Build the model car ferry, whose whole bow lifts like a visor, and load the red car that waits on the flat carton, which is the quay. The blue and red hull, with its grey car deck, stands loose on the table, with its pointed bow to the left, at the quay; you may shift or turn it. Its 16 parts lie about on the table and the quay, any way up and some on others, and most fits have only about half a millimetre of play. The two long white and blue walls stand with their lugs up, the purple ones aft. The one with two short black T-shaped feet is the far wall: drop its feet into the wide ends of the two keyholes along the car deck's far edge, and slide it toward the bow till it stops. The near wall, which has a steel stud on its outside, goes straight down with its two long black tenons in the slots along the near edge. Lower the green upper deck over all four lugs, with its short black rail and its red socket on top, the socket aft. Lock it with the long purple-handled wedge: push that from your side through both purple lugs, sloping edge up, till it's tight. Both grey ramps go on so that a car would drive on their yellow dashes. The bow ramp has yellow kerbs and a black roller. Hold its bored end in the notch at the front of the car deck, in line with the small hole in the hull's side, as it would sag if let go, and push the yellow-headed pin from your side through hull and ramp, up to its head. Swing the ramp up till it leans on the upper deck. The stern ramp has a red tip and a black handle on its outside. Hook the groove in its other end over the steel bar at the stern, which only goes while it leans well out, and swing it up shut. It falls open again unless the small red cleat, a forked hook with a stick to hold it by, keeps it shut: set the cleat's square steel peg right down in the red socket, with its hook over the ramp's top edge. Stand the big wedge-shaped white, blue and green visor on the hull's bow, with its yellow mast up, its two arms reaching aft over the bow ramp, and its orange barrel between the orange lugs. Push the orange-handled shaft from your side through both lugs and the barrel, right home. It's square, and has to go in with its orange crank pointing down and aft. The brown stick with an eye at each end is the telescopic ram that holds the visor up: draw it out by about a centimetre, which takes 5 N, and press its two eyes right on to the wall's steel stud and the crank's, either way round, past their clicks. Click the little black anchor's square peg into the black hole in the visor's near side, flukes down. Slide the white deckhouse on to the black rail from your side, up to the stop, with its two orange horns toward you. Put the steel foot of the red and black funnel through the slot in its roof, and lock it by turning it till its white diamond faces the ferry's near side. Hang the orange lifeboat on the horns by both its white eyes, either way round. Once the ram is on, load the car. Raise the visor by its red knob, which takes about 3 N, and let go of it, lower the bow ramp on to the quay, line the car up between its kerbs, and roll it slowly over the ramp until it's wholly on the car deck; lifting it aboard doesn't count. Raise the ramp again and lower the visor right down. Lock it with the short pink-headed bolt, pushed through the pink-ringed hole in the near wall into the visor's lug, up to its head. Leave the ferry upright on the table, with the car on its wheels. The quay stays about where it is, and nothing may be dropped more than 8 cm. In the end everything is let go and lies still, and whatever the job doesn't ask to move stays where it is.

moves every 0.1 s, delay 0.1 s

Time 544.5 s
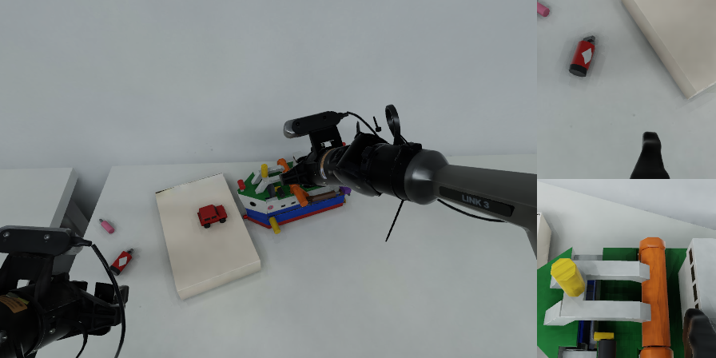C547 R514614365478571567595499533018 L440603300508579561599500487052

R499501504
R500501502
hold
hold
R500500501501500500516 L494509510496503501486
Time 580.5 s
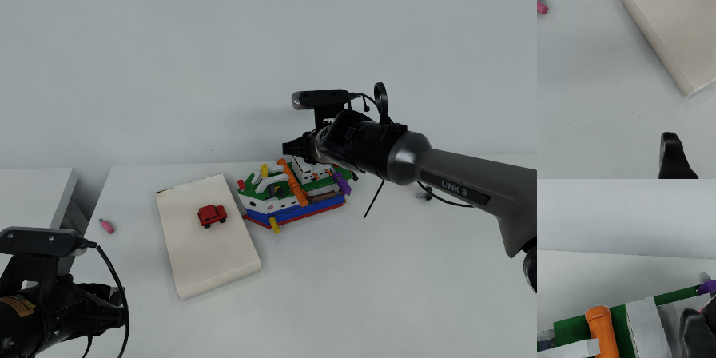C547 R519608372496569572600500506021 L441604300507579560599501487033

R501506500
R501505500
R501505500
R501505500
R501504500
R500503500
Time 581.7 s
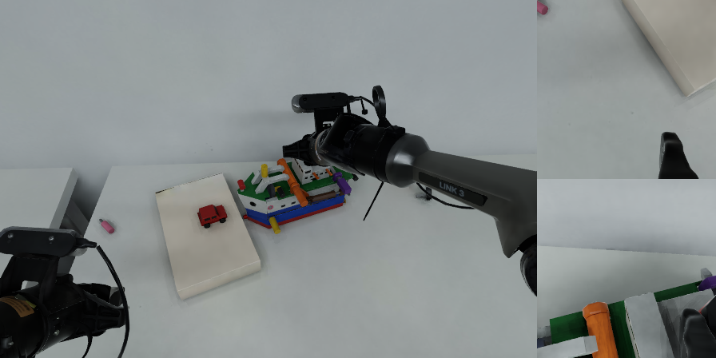C547 R520609372496570572600499506021 L441604300507579560599501487033

hold
R500500500
hold
R500502500
R500504500
R500506500
R500508500
R500506500
R500504500
R500502500
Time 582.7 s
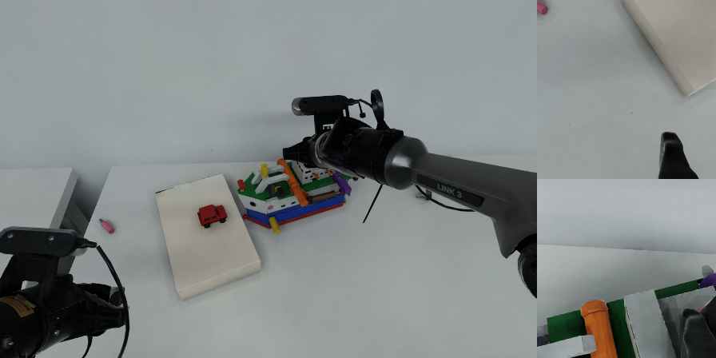C547 R520611372496570572600499506021 L441604300507579560599501487033

hold
hold
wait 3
R500501500500494500490
R500500500500489500490
R500500500500484499490
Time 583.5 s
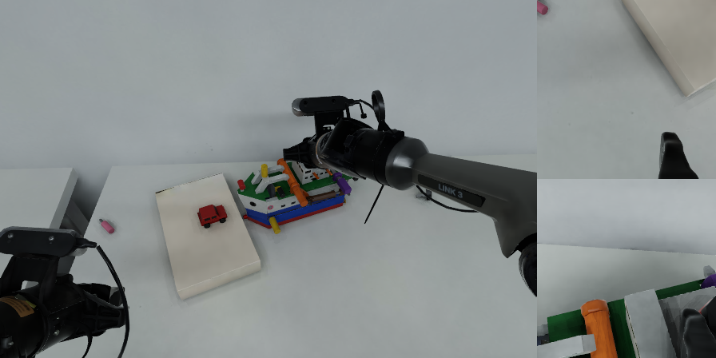C547 R520611372493569572599499511021 L441604300507579560599501487033

R500500500500483499490
R500500500500482499490
R500500500500482500490
R501500500500483500490
R501501500500484500490
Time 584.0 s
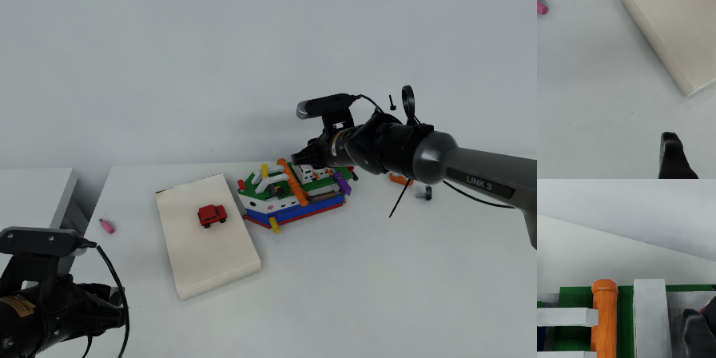C547 R519611372476570567594499534021 L441604300507579560599501487033

R500501500500485499490
R500501500500485499490
R500501500500485500490
R500501500500484500490
R500501500500483500490
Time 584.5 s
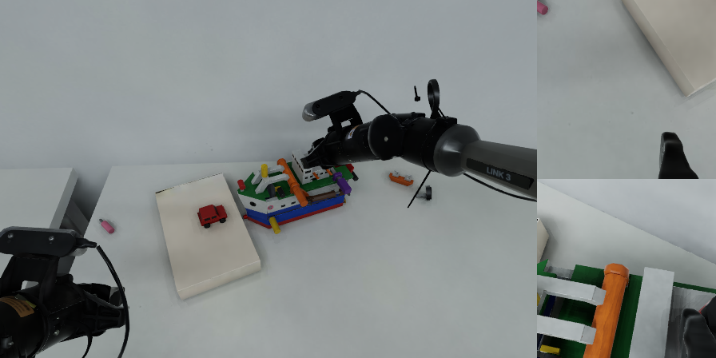C547 R520611372464570562586499551021 L441604300507579560599501487033

R499501500500481499490
R499501500500481499490
R499501499500481500490
R499501500500481500490
R499500500500480500490
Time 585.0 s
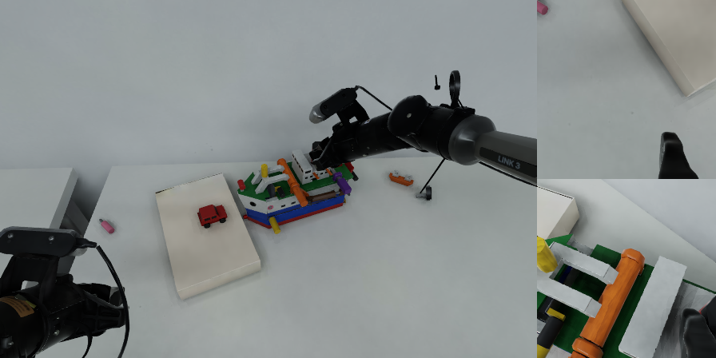C547 R520611372451570551571499570021 L441604300507579560599501487033

R499500500499480500490
R499500500500481500490
R499500499500482500490
R499500499500482501490
R499500500500488501490
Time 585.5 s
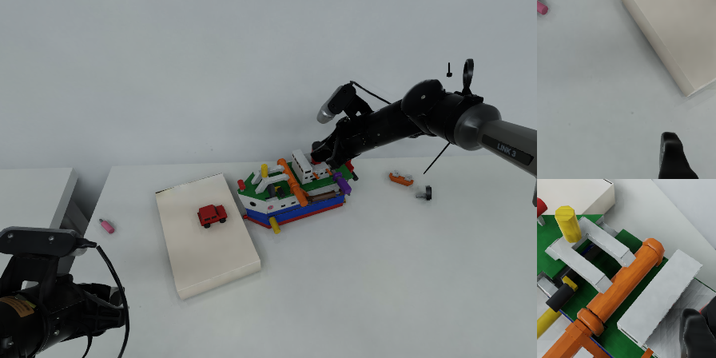C547 R519611373439571535549499587021 L441604300507579560599501487033

R499500500500493501490
R499500500500497501490
hold
hold
hold
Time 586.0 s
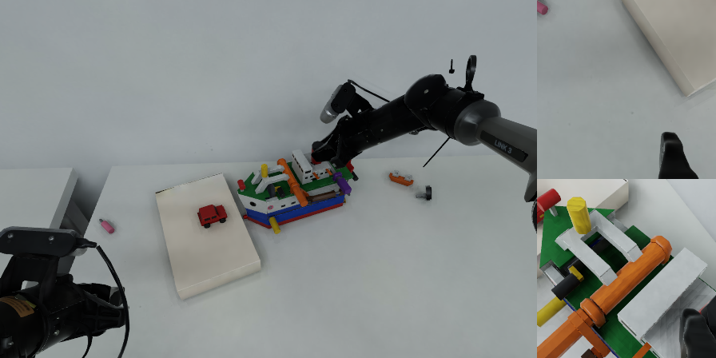C547 R520611373437571532545500589021 L441604300507579560599501487033

hold
hold
hold
hold
hold
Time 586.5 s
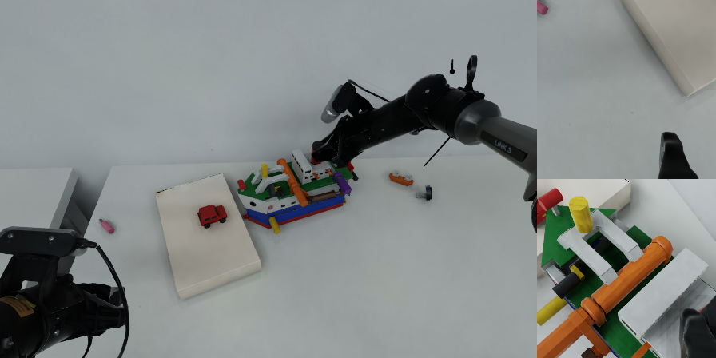C547 R520611373436570531544500590021 L441604300507579560599501487033

R499500500500500500516
R500500500500500500516
R500500500500500500513
R499498500
R499496500
R499496500
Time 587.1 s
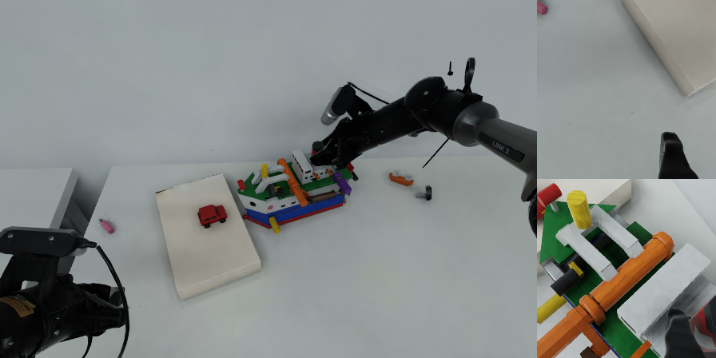C547 R520612373436571531544500590036 L441604300507579560599501487033

R499496499
R500497500
R508489496500502500500
R517481492500503499500
R526479493497510498500
R531483495495516498500
R529493498492520497500
R526499501492523497500
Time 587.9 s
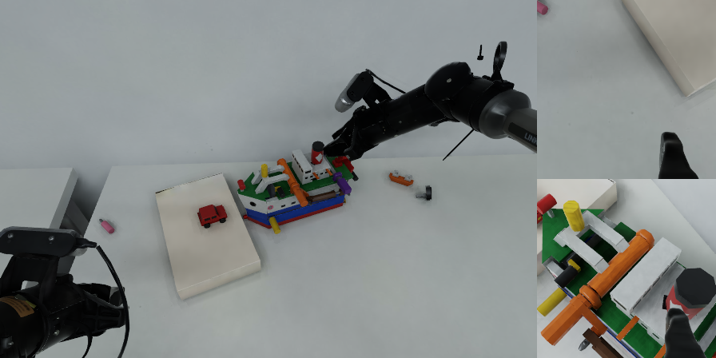C547 R528604371442572537555502583036 L441604300507579560599501487033

R525502504492524497500
R525502504492525497500
R525502505493525497500
R524501504493524497500
R523503504493524497500
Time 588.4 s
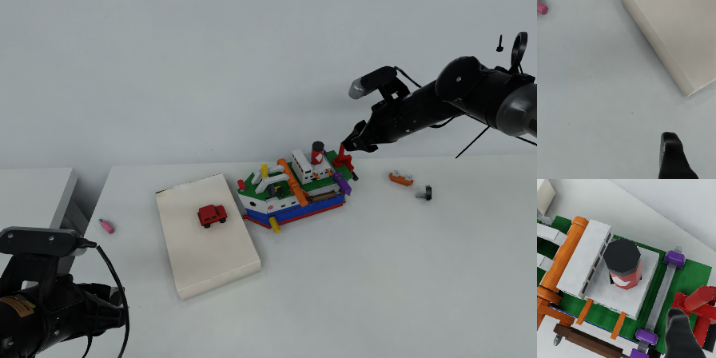C547 R537604373457578546578506562036 L441604300507579560599501487033

R523505504494524497500
R523507505495525497500
R523508506496525497500
R523511506496525498500
R523514506497525498500
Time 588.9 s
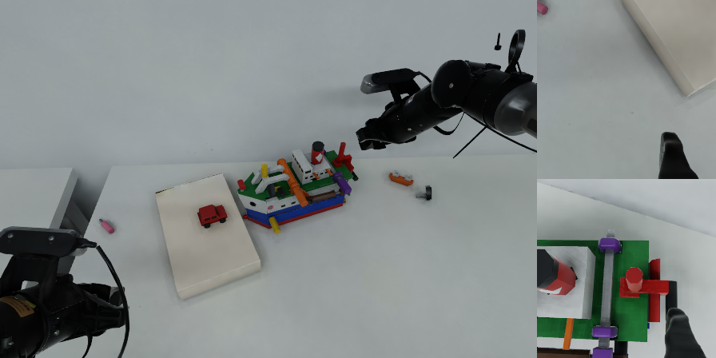C547 R548607374479584550595507529036 L441604300507579560599501487033

R523520506497525498500
R523525506497525497500
R523532505497524497500
R523534505498524497500
R523535505499524497500
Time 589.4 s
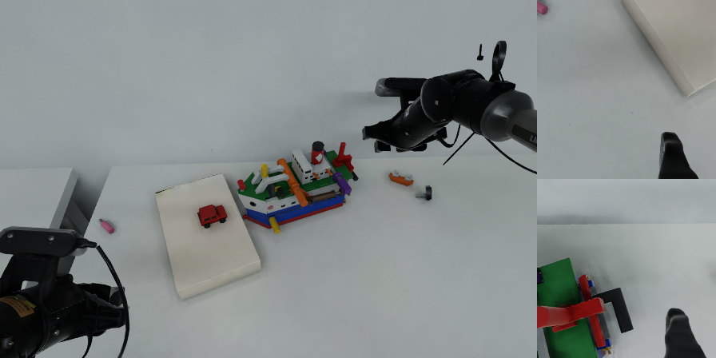C547 R557615376499586551600505494036 L441604300507579560599501487033

R523534505500524497500
R515525503500517498500
R514523503500515498500
R512521503499513498500
R512521503499513498500
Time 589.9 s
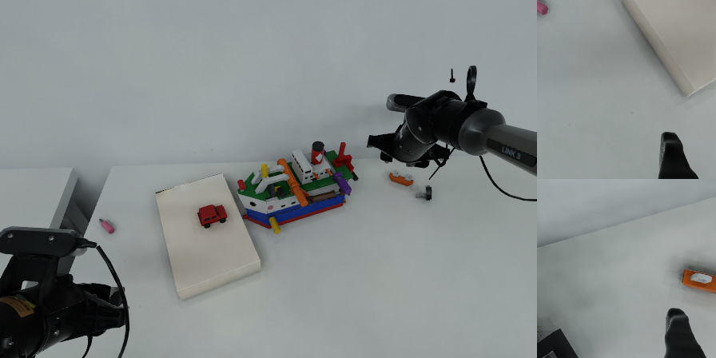C547 R564624378514586549595502468036 L441604300507579560599501487033

R510516502499510498500
R509513500499509498500
R508511500499507497500
R508510500499507497500
R508510500499506498500
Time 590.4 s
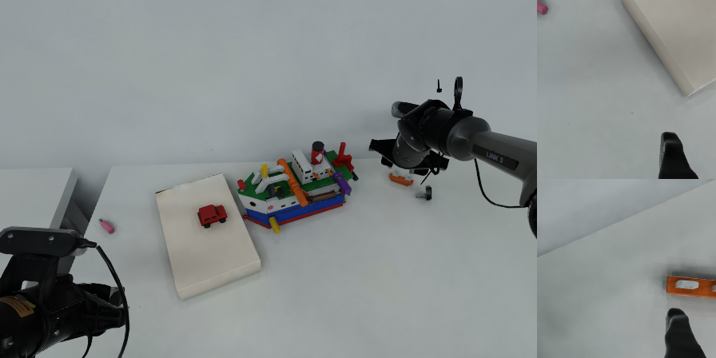C547 R568629378521586547590501457036 L441604300507579560599501487033

R507510500499506498500
R507510500499506498500
R508509500499506497500
R507507499499504497500
R505505499499502498500
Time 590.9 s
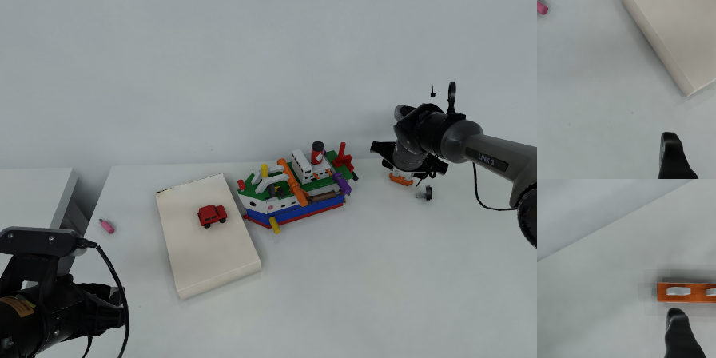C547 R570631379525586545587501450036 L441604300507579560599501487033

R503504499
R503503499
R502503499
R502503499
R502503499
R502502499
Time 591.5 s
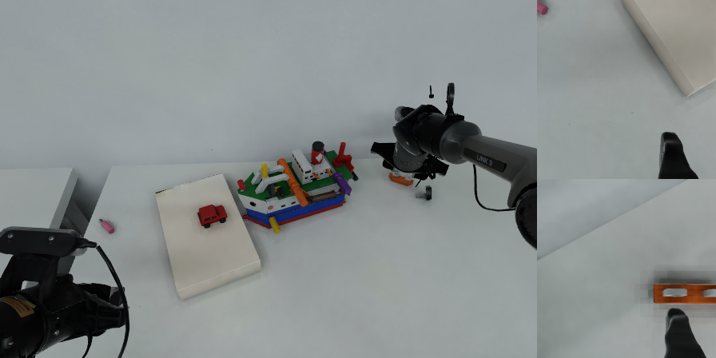C547 R570632379526586544587500450036 L441604300507579560599501487033

hold
hold
hold
hold
R501507504500500501522
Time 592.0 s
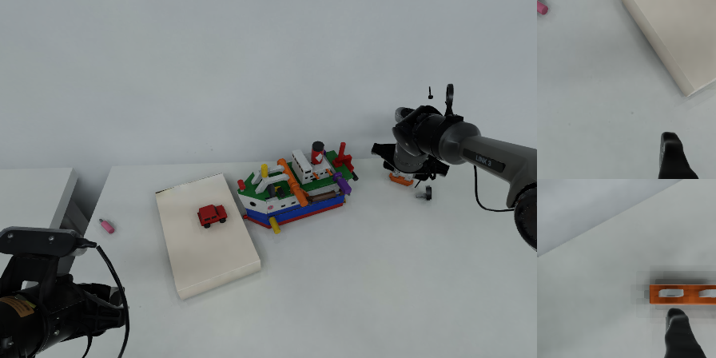C547 R571632379526586544586499450036 L441604300507579560599501487033

R502512507499500502522
R503513507499500502512
R503513507
R503511507
R502509507
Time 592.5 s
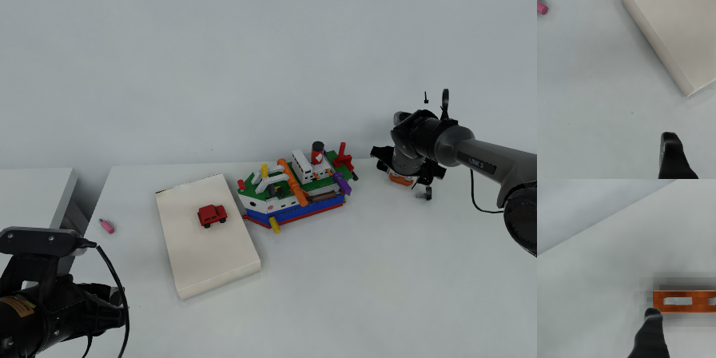C547 R571637380526587542586499449058 L441604300507579560599501487033

R501505506
R500504506
R500505506
R501507507
R501507506
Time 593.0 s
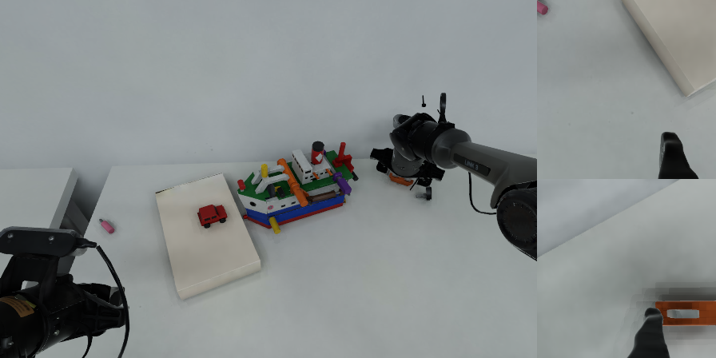C547 R572640382526587542586499449058 L441604300507579560599501487033

R501504505
R500501504
R499500503
R499499503
R499500503
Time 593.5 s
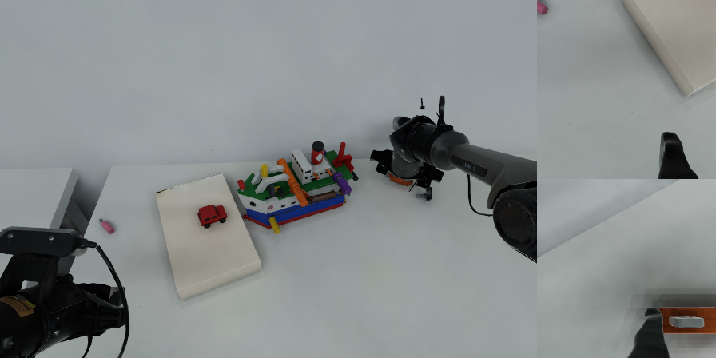C547 R572641382526587542586499449058 L441604300507579560599501487033

R499500502
hold
hold
hold
hold
